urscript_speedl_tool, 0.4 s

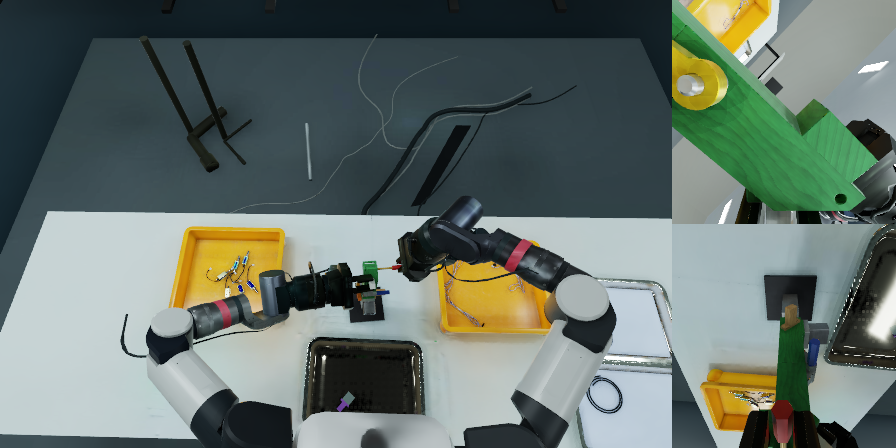R 152 993 382, -34 94 -2, 8 1 -100, 12. L 70 1012 344, 98 11 18, -5 -71 70, 14. Camera 1309, -2 89 45, 100 2 0

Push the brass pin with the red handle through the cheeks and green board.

speedl(in_tool([-0.004, -0.001, 0.000, 0.00, 0.00, 0.00]), a=5) # right
rq_move(255) # right
speedl(in_tool([0.000, 0.000, 0.000, 0.00, 0.00, 0.00]), a=5) # left
rq_move(255) # left
